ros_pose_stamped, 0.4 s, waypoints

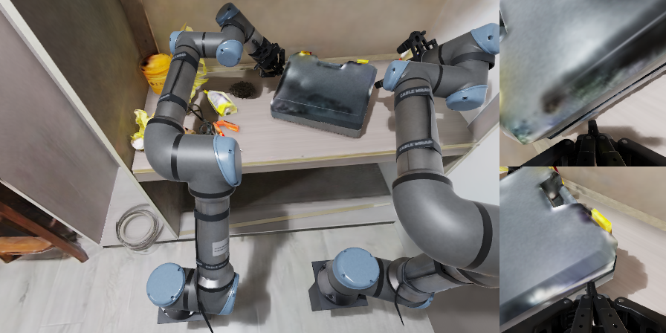R 526 -448 113, 50 39 -77, 61 -79 0, 0. L 685 -150 61, 1 -63 -78, -42 70 -58, 0. Camera -184 24 708, 57 -2 -82, -7 -100 -3
right_pose: {position: {x: 0.5256, y: -0.4484, z: 0.1134}, orientation: {x: -0.891, y: -0.305, z: -0.320, w: 0.107}}
right_gripper: {position: 0.0000}
left_pose: {position: {x: 0.6846, y: -0.1500, z: 0.0606}, orientation: {x: 0.205, y: -0.920, z: 0.328, w: 0.065}}
left_gripper: {position: 0.0002}

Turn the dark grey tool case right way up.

right_pose: {position: {x: 0.5455, y: -0.4408, z: 0.1321}, orientation: {x: -0.876, y: -0.333, z: -0.332, w: 0.109}}
right_gripper: {position: 0.0005}
left_pose: {position: {x: 0.6896, y: -0.1485, z: 0.0841}, orientation: {x: 0.215, y: -0.912, z: 0.345, w: 0.046}}
left_gripper: {position: 0.0003}
